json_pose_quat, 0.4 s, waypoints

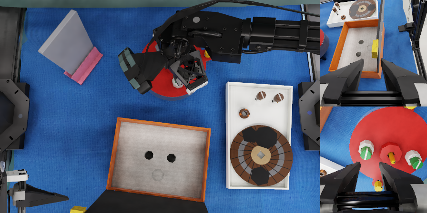R 84 -36 159, 0 0 -100, 86 51 0, 30. L -214 183 243, 11 -87 -48, -98 0 -22, 27. Camera -141 -7 792, 21 2 -98, 1 -100 -2
{"right": {"position": [0.084, -0.036, 0.159], "rotation": [0.000, 0.494, 0.869, 0.002], "gripper": 0.030}, "left": {"position": [-0.214, 0.183, 0.243], "rotation": [0.287, 0.567, -0.648, 0.421], "gripper": 0.027}}

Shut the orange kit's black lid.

{"right": {"position": [0.111, -0.029, 0.154], "rotation": [0.001, 0.277, 0.961, -0.006], "gripper": 0.025}, "left": {"position": [-0.189, 0.160, 0.244], "rotation": [0.313, 0.608, -0.609, 0.402], "gripper": 0.018}}
